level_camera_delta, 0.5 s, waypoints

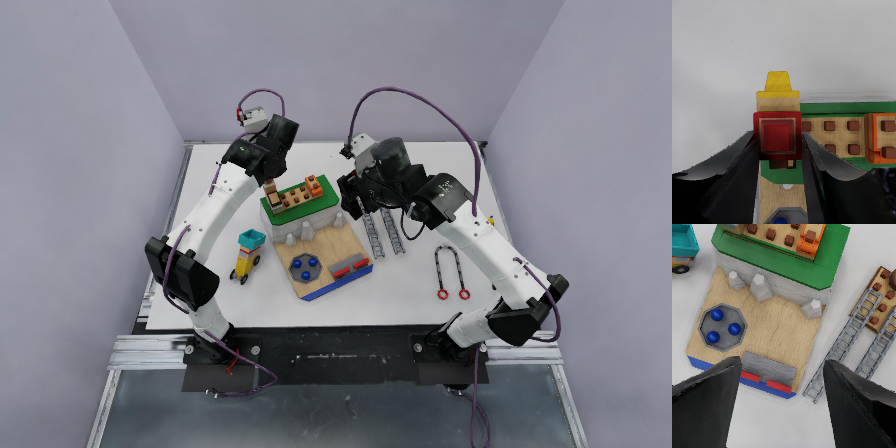R 50 624 448, -57 59 58, 71 -1 70, 56. L -181 674 573, -34 61 71, 90 -1 44, 31. Camera 950, 1 86 51, 100 -1 0

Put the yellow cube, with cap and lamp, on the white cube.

R500500500500500500499 L503515506496500502486
